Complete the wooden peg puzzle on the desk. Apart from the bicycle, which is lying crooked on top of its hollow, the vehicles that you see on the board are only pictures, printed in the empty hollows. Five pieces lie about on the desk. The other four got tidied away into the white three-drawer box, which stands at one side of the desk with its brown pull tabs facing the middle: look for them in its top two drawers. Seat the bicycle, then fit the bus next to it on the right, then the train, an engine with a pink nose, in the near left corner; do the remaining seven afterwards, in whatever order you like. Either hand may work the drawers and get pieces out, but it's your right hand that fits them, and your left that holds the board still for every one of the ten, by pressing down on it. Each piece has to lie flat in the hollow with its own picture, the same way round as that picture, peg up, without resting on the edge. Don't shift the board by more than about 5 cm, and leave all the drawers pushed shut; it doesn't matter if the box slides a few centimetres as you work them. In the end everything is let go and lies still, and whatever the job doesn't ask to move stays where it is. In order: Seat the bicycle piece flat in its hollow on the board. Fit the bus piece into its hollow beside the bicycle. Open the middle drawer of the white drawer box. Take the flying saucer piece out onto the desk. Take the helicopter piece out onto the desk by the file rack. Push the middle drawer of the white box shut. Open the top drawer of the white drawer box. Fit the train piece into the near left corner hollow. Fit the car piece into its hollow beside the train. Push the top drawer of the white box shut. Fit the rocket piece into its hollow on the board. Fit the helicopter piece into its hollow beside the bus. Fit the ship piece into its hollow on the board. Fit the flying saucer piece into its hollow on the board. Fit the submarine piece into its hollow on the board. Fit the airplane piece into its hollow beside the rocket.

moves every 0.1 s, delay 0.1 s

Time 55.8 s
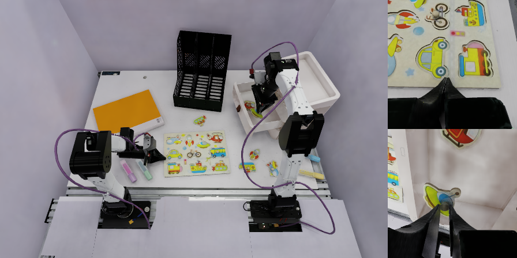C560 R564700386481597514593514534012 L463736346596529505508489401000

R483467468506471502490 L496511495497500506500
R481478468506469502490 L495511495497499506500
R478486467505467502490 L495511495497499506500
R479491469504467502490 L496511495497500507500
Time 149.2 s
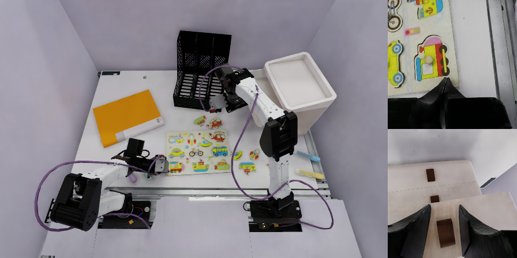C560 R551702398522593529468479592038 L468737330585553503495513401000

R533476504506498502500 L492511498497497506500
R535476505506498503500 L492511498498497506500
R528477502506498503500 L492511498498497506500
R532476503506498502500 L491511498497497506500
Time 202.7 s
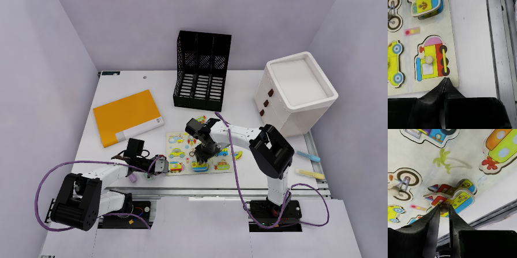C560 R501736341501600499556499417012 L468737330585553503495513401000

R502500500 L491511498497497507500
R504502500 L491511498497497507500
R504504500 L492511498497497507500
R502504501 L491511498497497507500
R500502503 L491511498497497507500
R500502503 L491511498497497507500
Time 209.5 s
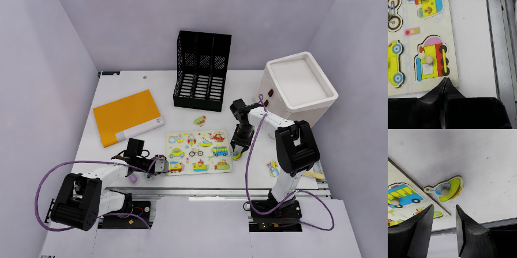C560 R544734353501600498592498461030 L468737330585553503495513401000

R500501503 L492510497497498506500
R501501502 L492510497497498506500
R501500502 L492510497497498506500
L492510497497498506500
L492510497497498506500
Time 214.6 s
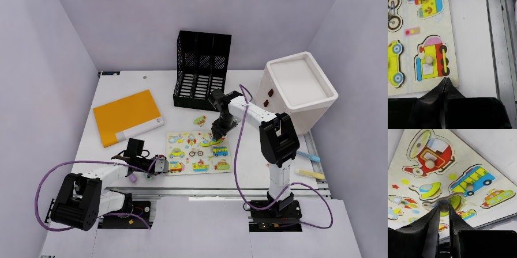C560 R520728366499600501565501424012 L468737330585553503495513401000

R470494509499521500490 L492510497497498506500
R476501507500516500490 L492510497497498506500
R484505503500512500490 L492510497497497506500
R490507501500508500490 L492510497497498506500
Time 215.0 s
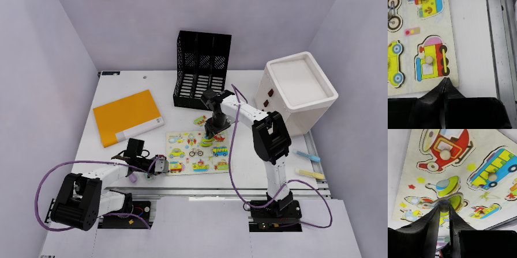C560 R512729369500600500550500413012 L468737330585553503495513401000

R492507501500506500490 L492510497497498506500
R492508501500504500490 L492510497497498506500
R493508499 L492510497497498506500
R494508498 L492510497497497506500
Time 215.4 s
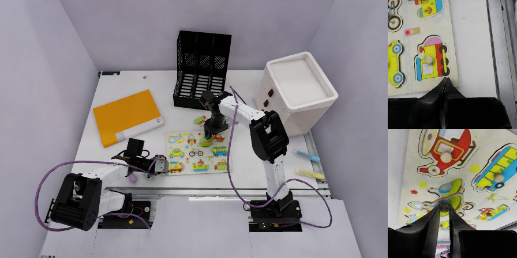C560 R511732370500600500545500411012 L468737330585553503495513401000

R495508497 L492510497497497506500
R496509496 L492510497497498506500
R497507495 L492510497498498506500
R496505495 L492510497497498506500
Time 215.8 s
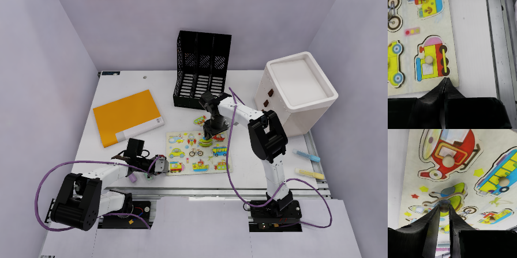C560 R511734371500600500544500410012 L468737330585553503495513401000

R496502496 L492510497497498506500
R496501496 L492510497497498506500
R497501495 L492510497497498506500
R497500495 L492510497497498506500
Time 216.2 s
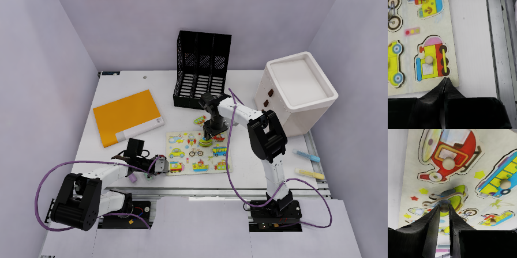C560 R510735371499600500544500410012 L468737330585553503495513401000

R498500496 L492510497497498506500
R499500497 L492510497497498506500
R501500498 L492510497497498506500
R501500498 L492510497497498506500
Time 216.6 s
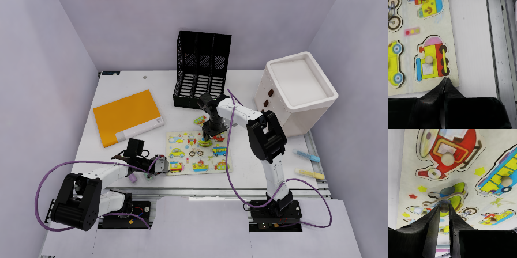C560 R509735370499600500544500410012 L468737330585553503495513401000

L492510497497498506500
R503502499 L492510497497497506500
R504505499 L492510497497497506500
R504504499 L492510497497498506500
R503504501 L492510497497498506500
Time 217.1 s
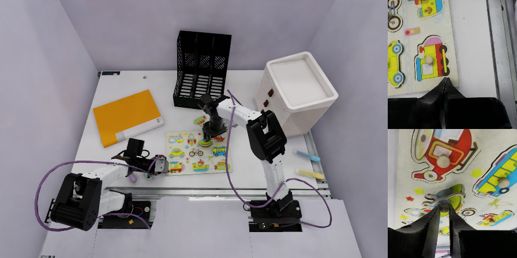C560 R510736369501600499544499410012 L468737330585553503495513401000

R500502504 L492510497497498506500
R500502505 L492510497497498506500
R500502505 L492510497497498506500
R500502505 L492510497497498506500
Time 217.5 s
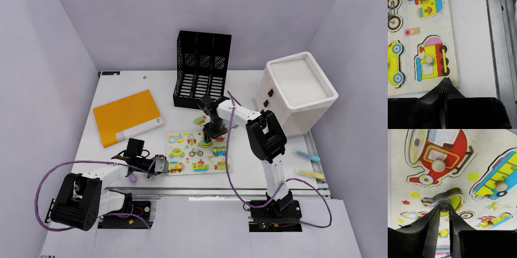C560 R510737368501600498544498410012 L468737330585553503495513401000

R500501504 L492510497497498506500
R500501504 L492510497497497506500
R501501504 L492510497497498506500
R501501504 L492510497497498506500
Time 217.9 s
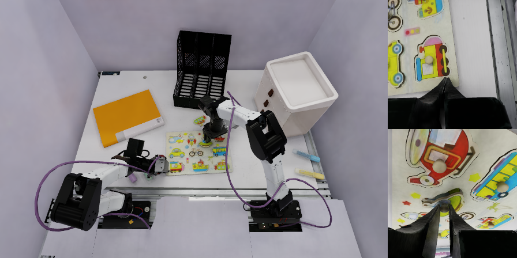C560 R510738369500600499544499410012 L468737330585553503495513401000

R501500503 L492510497497498506500
R501500502 L492510497497498506500
L492510497497497506500
L492510497497497506500
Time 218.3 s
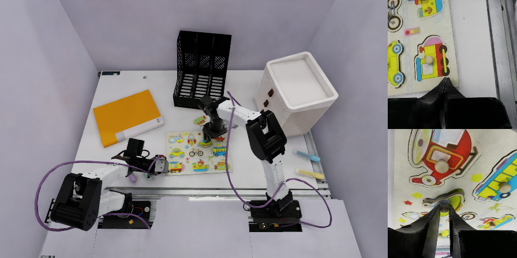C560 R510738369500600500544500410012 L468737330585553503495513401000

L492510497497498506500
R501505499 L492510497497498506500
R502508498499499499490 L492510497497498506500
R502510498498499498490 L492510497497498506500
R501510498498499498490 L492510497497498506500
R501508499 L492510497497498506500
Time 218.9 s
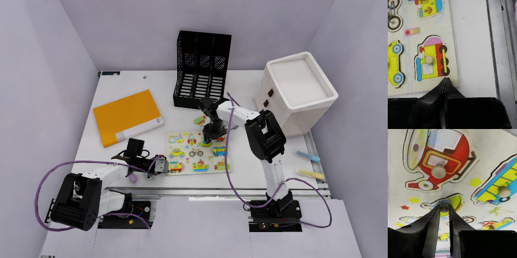C560 R510739368501600499544499410012 L468737330585553503495513401000

R502509499498499498490 L492510497497498506500
R502509499498499498490 L492510497497498506500
R501507499 L492510497497498506500
R501505499499499499490 L492510497497498506500
R501506500 L492510497497498506500
R501506500 L492510497497498506500
R501505500 L492510497497498506500
R501506499 L492510497497498506500
R501506500 L492510497497497506500
R501505499 L492510497497498506500
R501505499 L492510497497498506500
R501505499 L492510497497498506500
R501505499498499499524 L492510497497497506500
R501505499498499499524 L492510497497497506500
R501505499499500499521 L492510497497498506500
R500505502 L492510497497498506500
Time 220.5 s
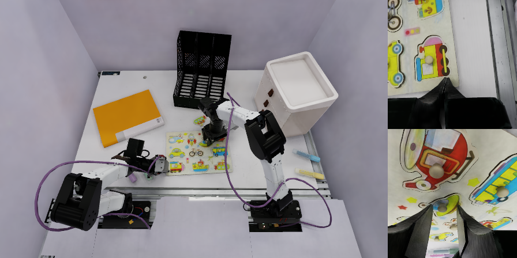C560 R510740368500600497545497411032 L468737330585553503495513401000

R500505503 L492510497497498506500
R500505503 L492510497497498506500
R500505503 L492510497497498506500
R501493503 L492510497497497506500
R501481502 L492510497497497506500
R501469502 L492510497497498506500
R500458503 L492510497497498506500
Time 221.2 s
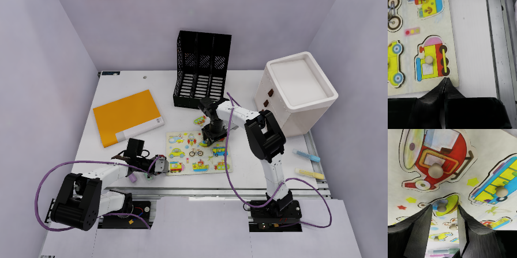C560 R510739367501600497545497411034 L468737330585553503495513401000

R496457518505503502500 L492510497497498506500
R494460530509506503500 L492510497497497506500
R493466536511508504500 L492510497497498506500
R494474543513511504496 L492510497497497506500
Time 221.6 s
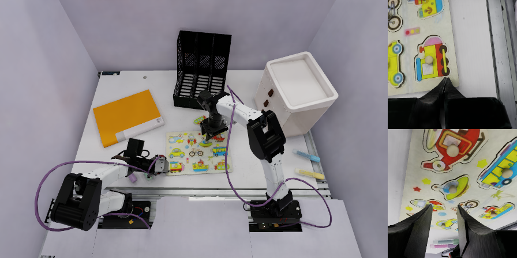C560 R508730372498600501545501411034 L468737330585553503495513401000

R495481546513513504500 L492510497497498506500
R493483550515514505500 L492510497497498506500
R491484554517514506500 L492510497497497506500
R489484554518513506500 L492510497497497506500
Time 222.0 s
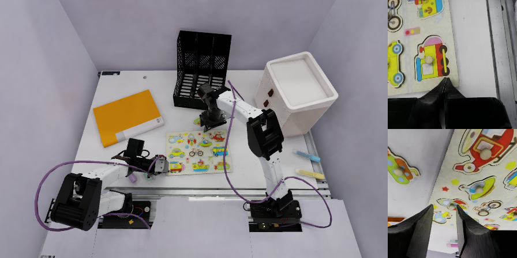C560 R506729382497600509537510408031 L468737330585553503495513401000

R489484551517512506500 L492510497497498506500
R491485545515511506500 L492510497497498506500
R494489535512509505500 L492510497497498506500
R497492527510507504500 L492510497497498506500
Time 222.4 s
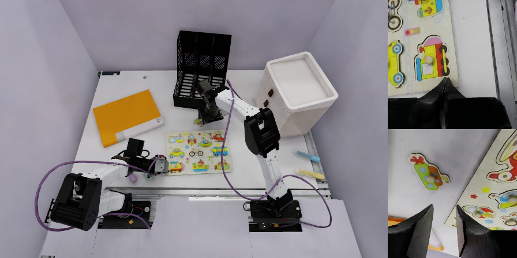C560 R504730391495598519531519407031 L468737330585553503495513401000

R497494522509506503500 L492510497497498506500
R498495518508505503500 L492510497497497506500
R500498514506505502500 L492510497497498506500
R501501511505505502500 L492510497497498506500
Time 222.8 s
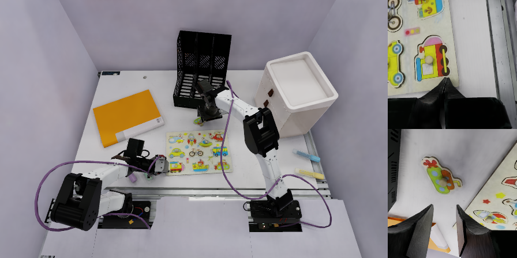C560 R503731396494597524527525407031 L468737330585553503495513401000

R501502510504504502500 L492510497497497506500
R501502510504504502500 L492510497497497506500
R501498510504504501500 L492510497497498506500
R501495510504504501500 L492510497497498506500
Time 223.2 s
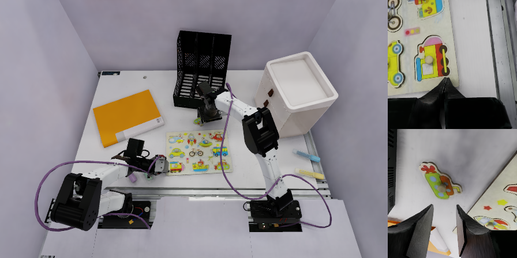C560 R503734396493597525527526407031 L468737330585553503495513401000

R502493509504504501500 L492510497497498506500
R502492509504504502500 L492510497497498506500
R502491509504504502500 L492510497497498506500
R502491508503504501500 L492510497497497506500
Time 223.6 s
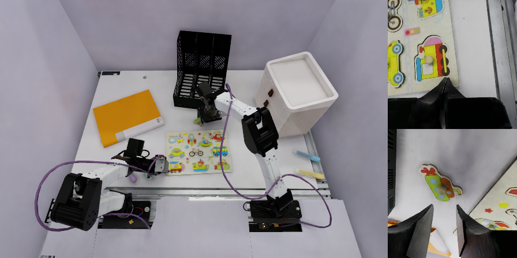C560 R503735397493597525526526407031 L468737330585553503495513401000

R502490508503503501500 L492510497497497506500
R501491507503502501500 L492510497497498506500
R500491505503501501500 L492510497497498506500
R499491504 L492510497497498506500
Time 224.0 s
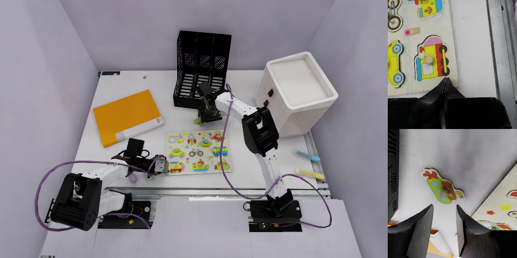C560 R503735398494596526524527407031 L468737330585553503495513401000

R498491502 L492510497497498506500
R498492501 L492510497497497506500
R498492501 L492510497497498506500
R498492501 L492510497497498506500
R498492501 L492510497497498506500
R498492501 L492510497497497506500
R498493501 L492510497497497506500
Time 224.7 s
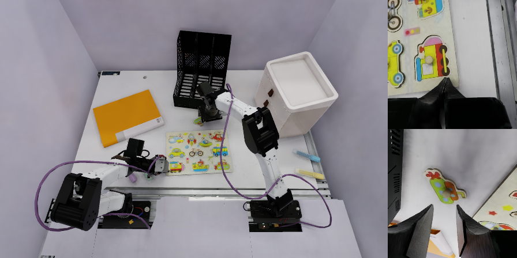C560 R503734398494596527523528407031 L468737330585553503495513401000

R499496501 L492510497497498506500
L492510498498498506500
L492510497497498506500
L492510497497497506500
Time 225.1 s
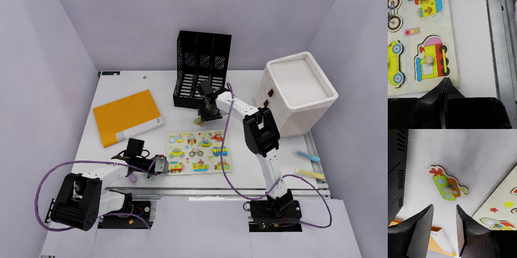C560 R503733399494596528523529407031 L468737330585553503495513401000

R501507501 L492510497497497506500
R504514502 L492510497497497506500
R504518502 L492510497497498506500
R505523500 L492510497497498506500
R506524497497500499500 L492510497497498506500
R505524496497500499500 L492510497497497506500
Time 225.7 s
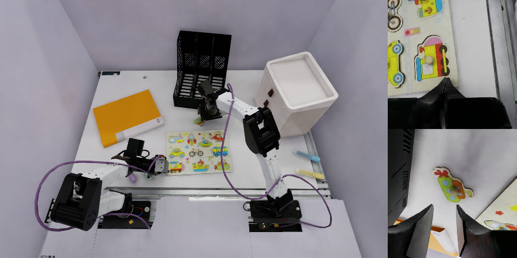C560 R503733400492595531522532408031 L468737330585553503495513401000

R505523495496500498500 L492510497497497506500
R505522494496499498500 L492510497497498506500
R506521493495499498500 L492510497497498506500
R506521493495499498500 L492510497497498506500
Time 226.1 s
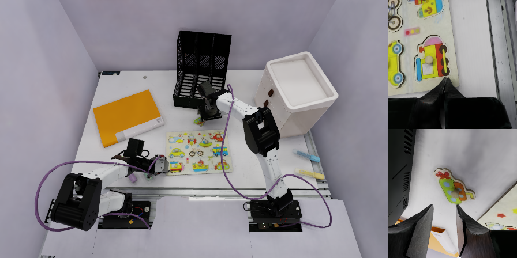C560 R503734401492594532522533408031 L468737330585553503495513401000

R506521493495499498494 L492510497497498506500
R506521492495499498494 L492510497497497506500
R505521492495499498495 L492510497497497506500
R503518493496499498500 L492510497497498506500
R501513496497499499500 L492510497497498506500
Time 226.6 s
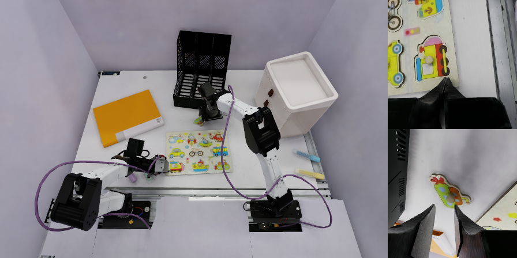C560 R504736400493595530522531408025 L468737330585553503495513401000

R500510497 L492510497497498506500
R500506498 L492510497497498506500
R500502499 L492510497497497506500
L492510497497498506500
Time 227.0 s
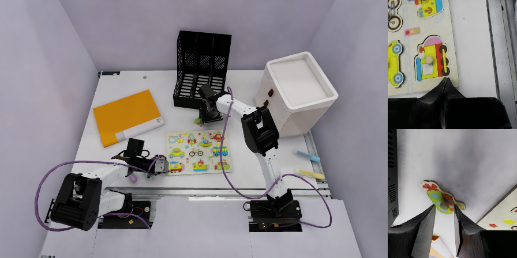C560 R504739399493596528523529407025 L468737330585553503495513401000

L492510497497498506500
L492510497497498506500
R500500500500500500475 L492510497497497506500
R500500500500500500475 L492510497497497506500
R500500500500500500486 L492510497497498506500
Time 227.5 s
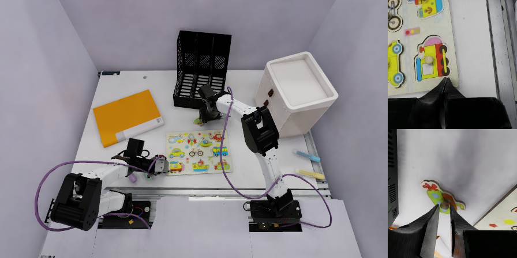C560 R504739399493596528523529407015 L468737330585553503495513401000

R500500500500500500489 L492510497497498506500
R500500500500500500489 L492510497497498506500
R500500500500500500489 L492510497497497506500
R500488500 L492510497497497506500
R500476500 L492510497497498506500
R500464500 L492510497497498506500
R500453500 L492510497497498506500
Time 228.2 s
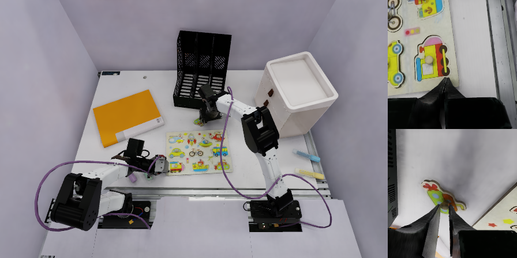C560 R505738399493596527523528407012 L468737330585553503495513401000

R500453496502492500490 L492510497497497506500
R502459488502484500490 L492510497497497506500
R504466480502477500490 L492510497497498506500
R505467479503474501490 L492510497497498506500
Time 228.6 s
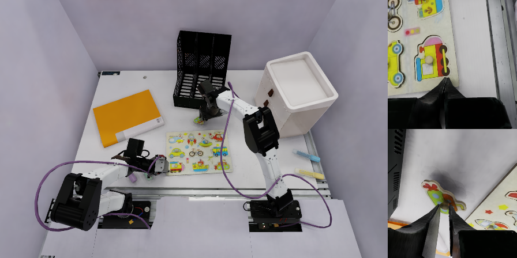C560 R504734398493597525528526408012 L468737330585553503495513401000

R506471477503472501490 L492510497497498506500
R504475478504471501490 L492510497497498506500
R504478479504470502490 L492510497497497506500
R503478480505470502490 L492510497497497506500
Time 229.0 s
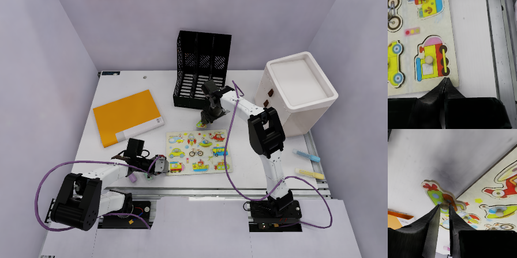C560 R506731391488597521550524417012 L468737330585553503495513401000

R503477482505470503490 L492510497497497506500
R503477483506470504490 L492510497497498506500
R504478483505470504490 L492510497498498506500
R504479482505470504490 L492510497497498506500
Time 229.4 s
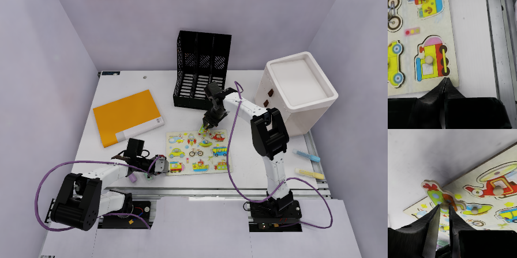C560 R509731384483597515573523435012 L468737330585553503495513401000

R504480483505470504490 L492510497497498506500
R504481482504470504490 L492510497497498506500
R505480481504469504490 L492510497497497506500
R505480480503469503490 L492510497497498506500
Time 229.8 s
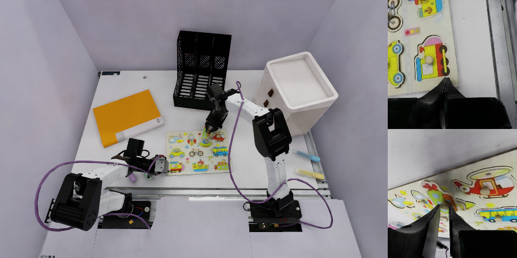C560 R510731379478597510586524454012 L468737330585553503495513401000

R507481477502469503490 L492510497497497506500
R506481476502469503490 L492510497497497506500
R507481475502469503490 L492510497497497506500
R506480474502469503490 L492510497497498506500
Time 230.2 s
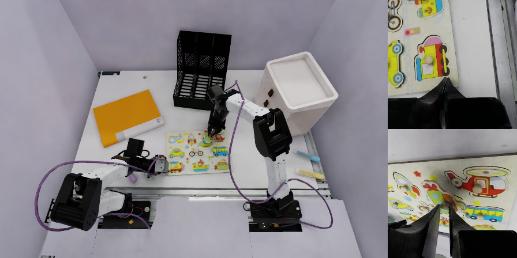C560 R512732373475597503595525483012 L468737330585553503495513401000

R506480474502469503490 L492510497498498506500
R505480473502468503490 L492510497497498506500
R505481472501468503490 L492510497497497506500
R504481471501468503490 L492510497497497506500
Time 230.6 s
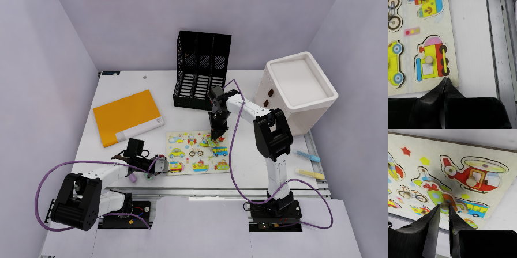C560 R516731368474597495596526509012 L468737330585553503495513401000

R502481469501468503490 L492510497497498506500
R502481468501467503490 L492510497497498506500
R502481468501467504490 L492510497497498506500
R502481469501467504490 L492510497497498506500
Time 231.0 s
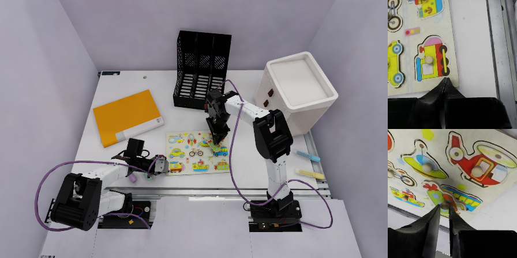C560 R518731362476596488591526532012 L468737330585553503495513401000

R503482469500468503490 L492510497497497506500
R503482470500468503490 L492510497497497506500
R503482469500468503490 L492510497497498506500
R504482469500468503490 L492510497497498506500
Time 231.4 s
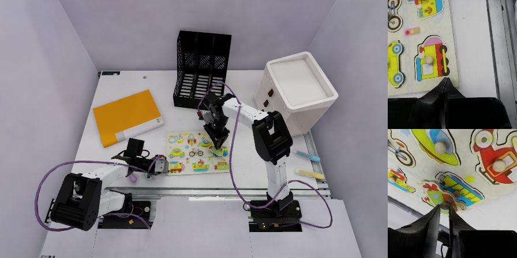C560 R519731355480596481576527559012 L468737330585553503495513401000

R505482469500468503490 L492510497497498506500
R505483470500468503490 L492510497497497506500
R506486471501468502490 L492510497497497506500
R507489471501468502490 L492510497497497506500
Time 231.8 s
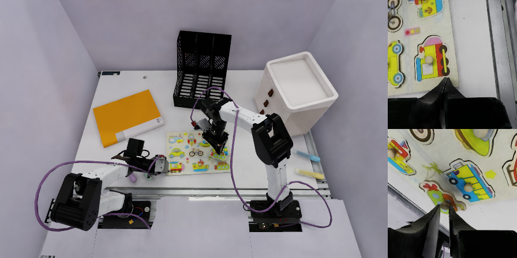C560 R521730348485596475555529578012 L468737330585553503495513401000

R506494476501474501490 L492510497497498506500
R505497482501480501490 L492510497498498506500
R504499488501486501490 L492510497497498506500
R502499491502489502490 L492510497497497506500
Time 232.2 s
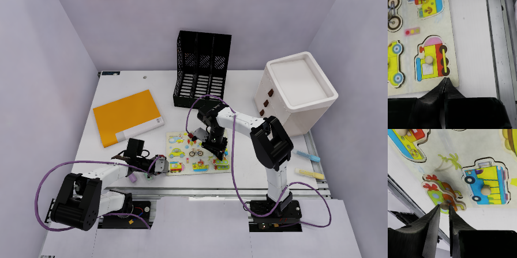C560 R523732341491595471535531588012 L468737330585553503495513401000

R499499494502491502490 L492510497497497506500
R497497495503492502490 L492510497497498506500
R496496496503494502490 L492510497497498506500
R497498496502496502490 L492510497497498506500
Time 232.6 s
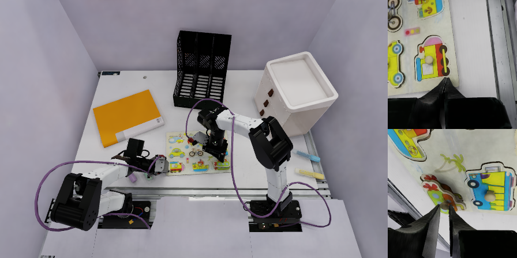C560 R524735340493595470529531591012 L468737330585553503495513401000

R497499496502497502490 L492510497497497506500
R497497497502498502490 L492510497497498506500
R497495497 L492510497497497506500
R497493497 L492510497497498506500
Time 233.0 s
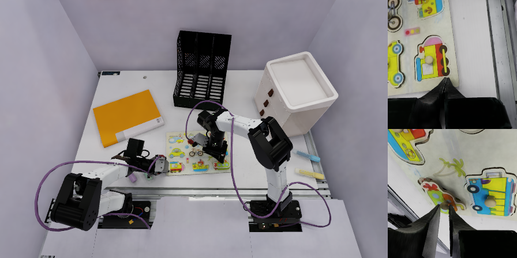C560 R524737340493595471528530591012 L468737330585553503495513401000

R497492497 L492510497497497506500
R498492496 L492510497497498506500
R498492496 L492510497497498506500
R499492497 L492510497497498506500
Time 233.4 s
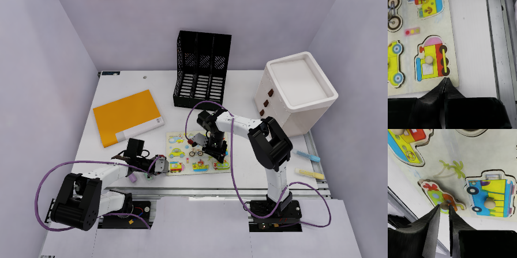C560 R523737340492596471527530592012 L468737330585553503495513401000

R500494498 L492510497497497506500
R501496498 L492510497497497506500
R502499498 L492510497497498506500
R502500498 L492510497497498506500
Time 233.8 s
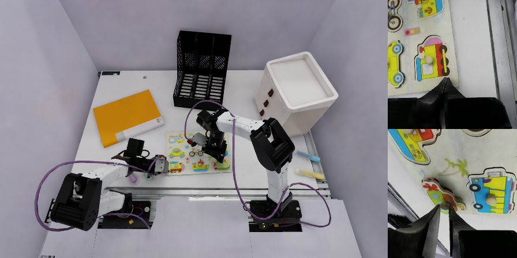C560 R523735340491596473526529592012 L468737330585553503495513401000

L492510497497498506500
L492510497497497506500
L492510497497497506500
L492510497497497506500
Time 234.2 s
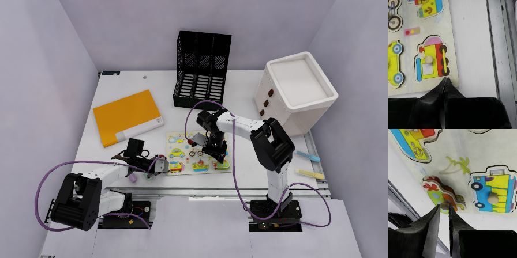C560 R523735339492596472526529592012 L468737330585553503495513401000

L492510497497498506500
R500503498 L492510497497498506500
R501505496 L492510497497498506500
R501506497 L492510497497497506500
R499506499 L492510497497497506500
R496503503 L492510497497497506500
R495502504 L492510497497498506500
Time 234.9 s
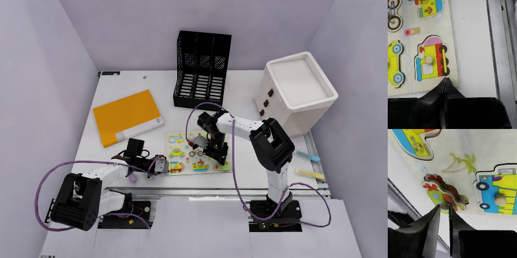C560 R524736337494595470526530592012 L468737330585553503495513401000

R495502504 L492510497498498506500
R495502503 L492510497497498506500
R496502503 L492510497497497506500
R496501503 L492510497497497506500
